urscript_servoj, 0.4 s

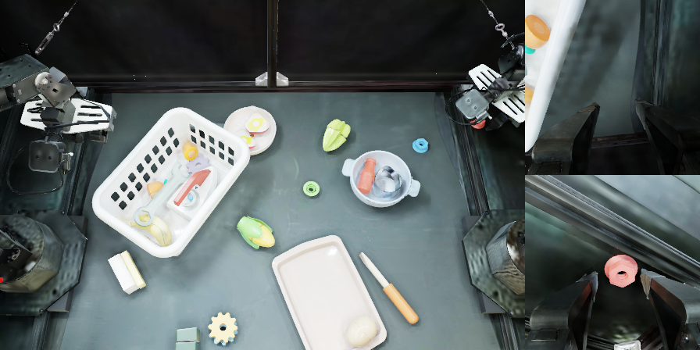R joints -92 12 33 1 46 -121, 333 -475 13, -1 0 -100, 86 51 0, 42. L joints 57 -22 41 3 68 149, 207 347 137, 6 1 -100, 6 100 1, 35. Camera -222 7 851, 44 1 -90, 1 -100 -1
servoj([-1.6006, 0.2114, 0.5710, 0.0091, 0.7965, -2.1204]) # right
rq_move(81) # right
servoj([0.9967, -0.3807, 0.7184, 0.0479, 1.1862, 2.5959]) # left
rq_move(110) # left

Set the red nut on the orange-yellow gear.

servoj([-1.5970, 0.2082, 0.5669, 0.0084, 0.7977, -2.1185]) # right
rq_move(83) # right
rq_move(106) # left
